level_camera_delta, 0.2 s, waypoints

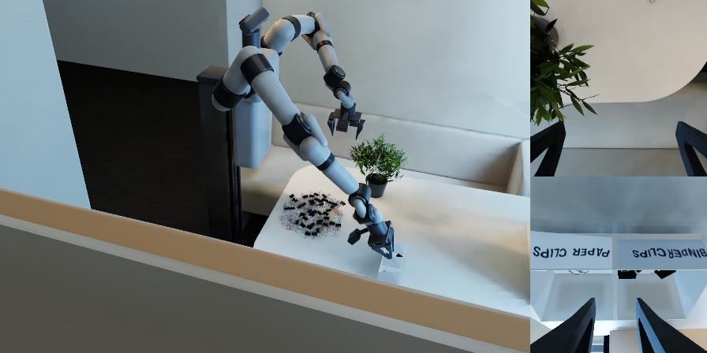R 410 1185 1288, 47 87 -14, 33 -2 95, 32. L 310 1024 1785, -1 100 3, -95 -2 31, 89. Base. Camera 1248, 0 56 83, 100 0 0

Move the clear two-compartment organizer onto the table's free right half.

R497480502497502500501 L500500500 B500500500
